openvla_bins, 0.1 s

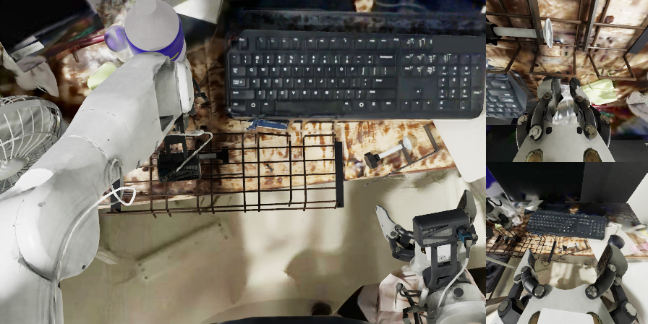R 258 51 1097, -17 -87 47, 98 -17 3, 120. L -128 -79 1298, -2 10 100, -99 12 -3, 13. Camera 1287, 0 -20 -98

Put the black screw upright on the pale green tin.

128 128 128 128 128 128 255 128 129 128 128 128 128 25
